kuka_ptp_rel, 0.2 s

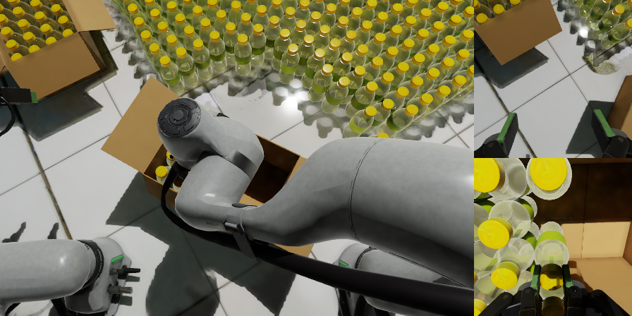R joints -2 0 64 -134 0 134 90, 236 56 170, -2 0 -100, -45 -89 1, 30. L joints 6 -62 7 -161 1 125 10, 343 445 370, 44 -2 -90, 3 -100 4, 90. Camera 57 -47 925, 28 3 -96, 2 -100 -3

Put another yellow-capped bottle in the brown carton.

R: PTP_REL {A1 -0.06, A2 -0.65, A3 0.09, A4 -0.07, A5 0.24, A6 0.06, A7 -0.12}
R: GRIP(45.4)
